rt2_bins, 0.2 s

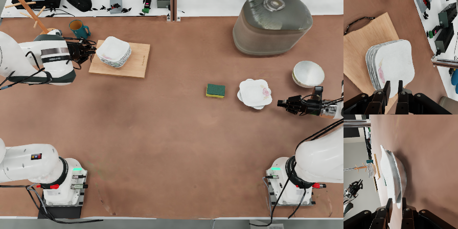R 340 -544 60, 31 88 -36, -25 -29 -92, 20. L 578 411 195, 60 -42 -68, 52 -43 73, 18. Camera -92 7 1032, 36 1 -93, 0 -100 -1

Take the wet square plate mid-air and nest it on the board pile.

0 128 128 128 128 128 128 198 128 128 128 128 128 128 203
